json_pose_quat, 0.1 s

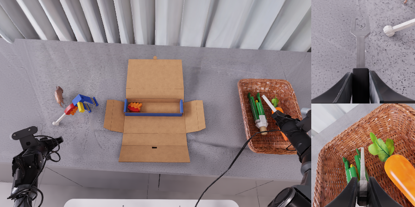R 376 -482 109, 89 3 -46, -25 -81 -53, 11. L 259 414 73, 54 31 -78, 47 -88 -3, 18. Camera -3 -10 854, 49 0 -87, 1 -100 0
{"right": {"position": [0.376, -0.482, 0.109], "rotation": [0.172, -0.816, 0.256, -0.489], "gripper": 0.011}, "left": {"position": [0.259, 0.414, 0.073], "rotation": [0.093, -0.916, -0.225, -0.318], "gripper": 0.018}}

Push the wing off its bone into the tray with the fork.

{"right": {"position": [0.377, -0.484, 0.091], "rotation": [0.171, -0.816, 0.256, -0.489], "gripper": 0.000}, "left": {"position": [0.271, 0.424, 0.064], "rotation": [0.070, -0.902, -0.263, -0.336], "gripper": 0.000}}
